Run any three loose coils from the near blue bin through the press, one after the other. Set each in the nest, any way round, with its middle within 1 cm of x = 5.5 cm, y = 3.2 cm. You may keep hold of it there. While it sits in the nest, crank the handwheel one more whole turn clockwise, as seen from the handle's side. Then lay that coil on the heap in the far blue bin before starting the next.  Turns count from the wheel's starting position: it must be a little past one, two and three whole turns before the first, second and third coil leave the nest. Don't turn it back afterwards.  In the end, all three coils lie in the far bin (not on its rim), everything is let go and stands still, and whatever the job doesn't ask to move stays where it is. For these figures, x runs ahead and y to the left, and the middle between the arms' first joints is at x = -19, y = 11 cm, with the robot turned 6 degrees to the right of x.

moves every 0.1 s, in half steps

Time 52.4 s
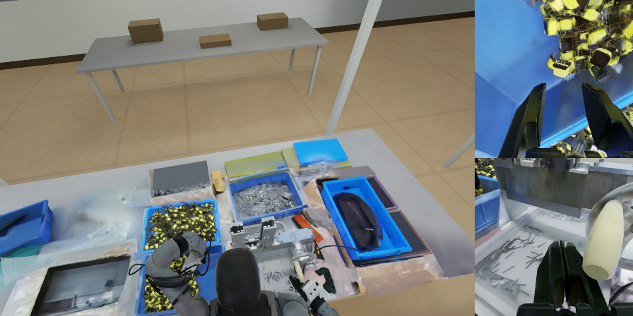C548 R543746314440520577579499561000e553717241 L447758337480598510411478541034e433684311

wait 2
L499510502
L498518503
L496532507
L492542512502498501500
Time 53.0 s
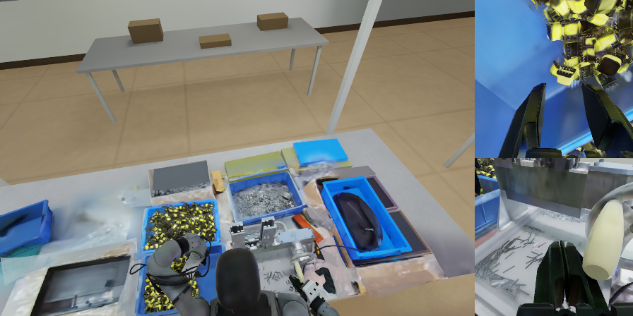C548 R543746314440520577579499561000e553717241 L447763336481598508411479541034e434686312

L490540512
L489532514
L491520511
L493512507
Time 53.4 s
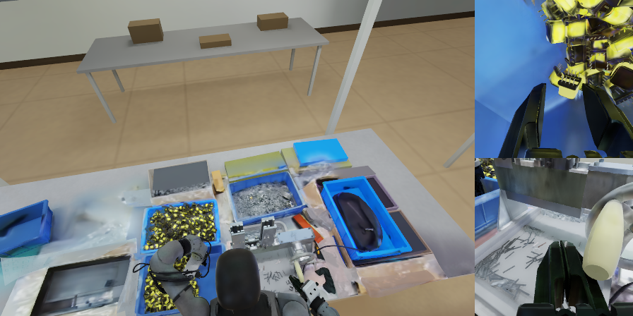C548 R543746314440520577579499561000e553717241 L447768338481598508411479541034e434690314

L494504506502500501494
L493502503502500501494
L494502501501500503488
L494500501499500502488
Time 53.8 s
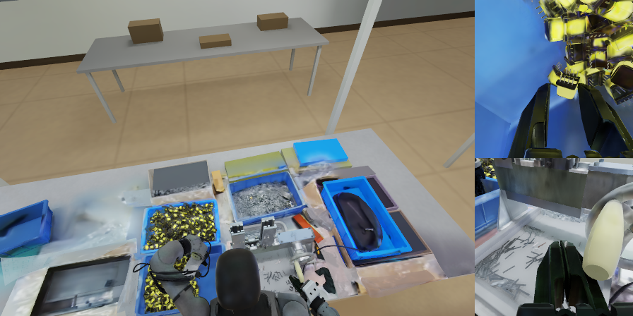C548 R543746314440520577579499561000e553717241 L447769338481598509411479541023e434690314

L494500498499498502488
L494500498500498500489
L496500500500500500490
L496500500499500502494
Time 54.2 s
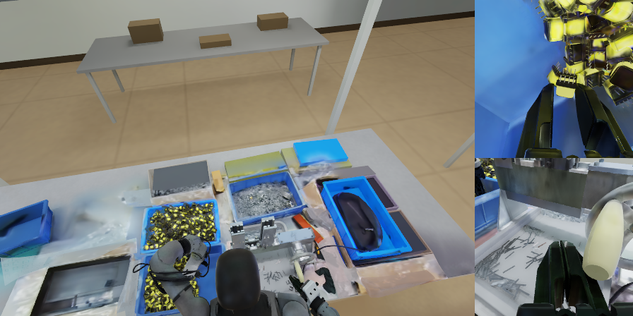C548 R543746314440520577579499561000e553717241 L446769338481598509411479541019e434690314

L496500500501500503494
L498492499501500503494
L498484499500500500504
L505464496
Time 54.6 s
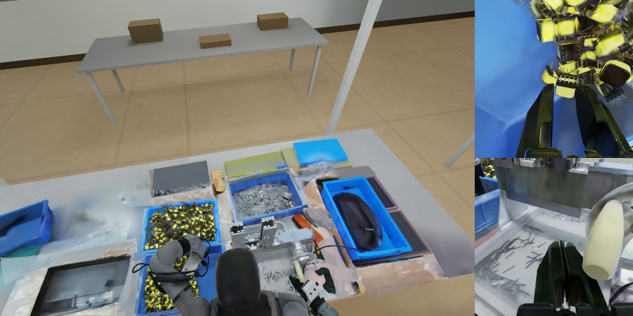C548 R543746314440520577579499561000e553717241 L445767339479597510412477541019e434689313

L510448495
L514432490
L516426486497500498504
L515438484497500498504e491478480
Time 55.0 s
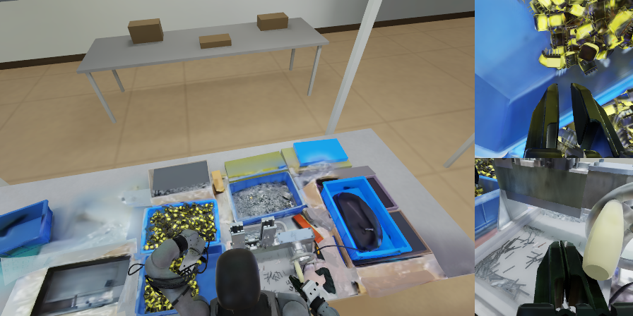C548 R543746314440520577579499561000e553717241 L445755338478597511412476541011e433683310

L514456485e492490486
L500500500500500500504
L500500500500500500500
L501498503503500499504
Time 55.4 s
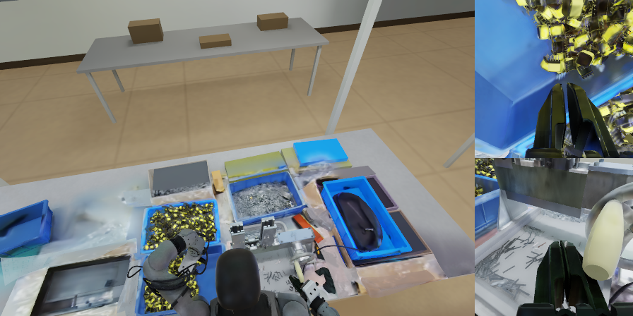C548 R543746314440520577579499561000e553717241 L445753337477597508412476540004e432683308

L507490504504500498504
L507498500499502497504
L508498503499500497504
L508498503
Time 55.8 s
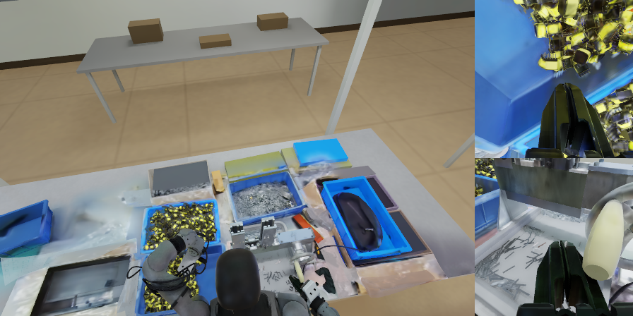C548 R543746314440520577579499561000e553717241 L445752337477597509412475540000e432683308

L508498503
L506498502
L506498502
hold
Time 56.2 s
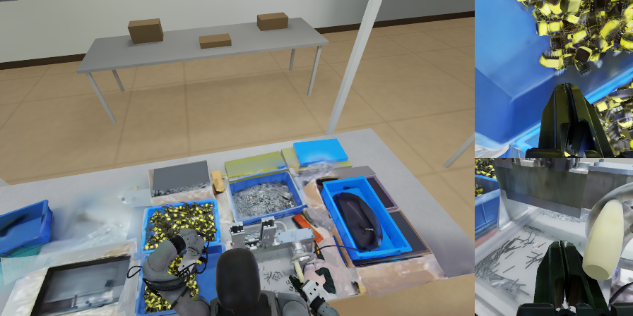C548 R543746314440520577579499561000e553717241 L445752337478597509411476540000e432682308

hold
hold
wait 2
L502508501500502500529
L502514501501502498529
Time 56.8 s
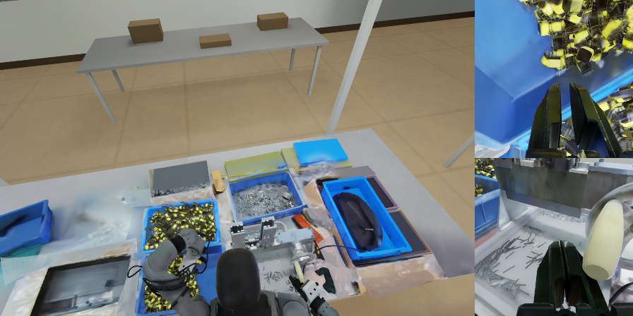C548 R543746314440520577579499561000e553717241 L446753337479597508411477540017e432683309

L502530504501502498519
L502540504
L504546505501502498500
L503544507
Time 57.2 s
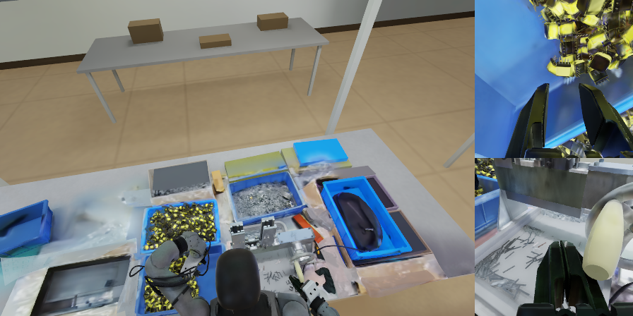C548 R543746314440520577579499561000e553717241 L447760336480598507411479541028e432686311

L500542507
L495540508503502499500
L494534510
L492530509
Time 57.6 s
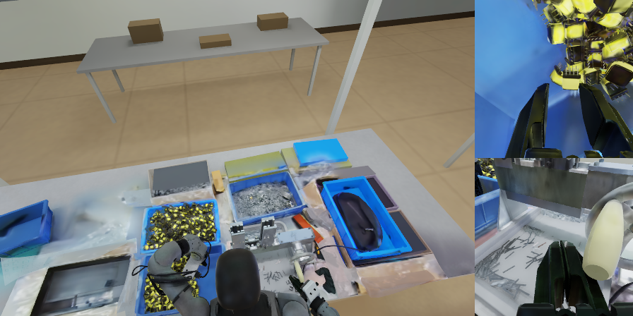C548 R543746314440520577579499561000e553717241 L447767337481598507411480541028e433690313

L493520507
L492514505
L495506504502500501494
L494504501502500501494
